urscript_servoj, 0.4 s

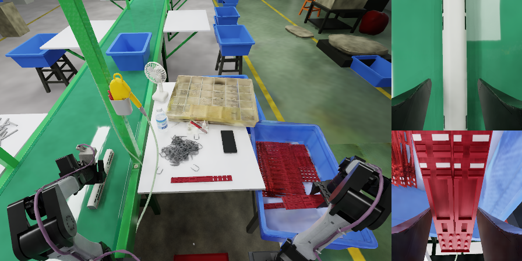R joints -48 108 71 -52 3 41, 219 -529 23, -3 -5 -100, -100 -3 3, 56. L joints 29 92 46 0 20 20, 361 455 46, 74 1 -67, 1 -100 -1, 58. Camera -94 0 816, 69 -1 -73, -3 -100 -1
servoj([-0.8336, 1.8863, 1.2306, -0.8995, 0.0534, 0.7082]) # right
rq_move(90) # right
servoj([0.5036, 1.6051, 0.8052, 0.0072, 0.3515, 0.3497]) # left
rq_move(84) # left

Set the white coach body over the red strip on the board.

servoj([-0.8148, 1.8535, 1.3099, -0.9632, 0.0521, 0.7294]) # right
rq_move(211) # right
servoj([0.5084, 1.6366, 0.7600, 0.0574, 0.3431, 0.3466]) # left
rq_move(81) # left
